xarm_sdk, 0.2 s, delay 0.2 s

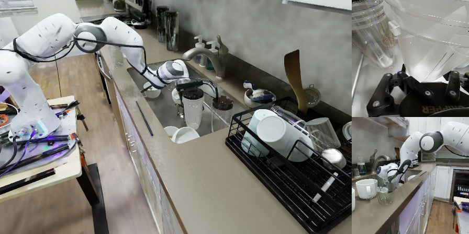R 687 -310 -120, -14 -83 -54, -98 19 -3, 80. Camera 298 -952 499, 33 71 -62, 91 -42 0
arm.set_servo_cartesian([687.4, -310.3, -120.2, -177.1, -57.5, -103.1])
arm.set_gripper_position(773)

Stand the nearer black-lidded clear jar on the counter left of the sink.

arm.set_servo_cartesian([677.3, -294.8, -99.4, -179.4, -56.5, -103.1])
arm.set_gripper_position(389)
